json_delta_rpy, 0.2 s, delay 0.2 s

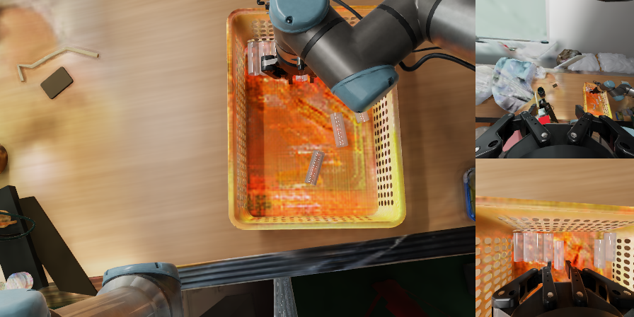R 507 84 19, 0 0 -100, -13 -99 0, 35. L 258 619 707, 47 -4 -88, 0 -100 4, 88. Camera 220 114 906, 17 12 -98, -14 -98 -15

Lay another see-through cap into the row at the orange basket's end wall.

{"right": {"position": {"x": -0.1, "y": 0.5, "z": 9.6}, "grip": 0.39}}
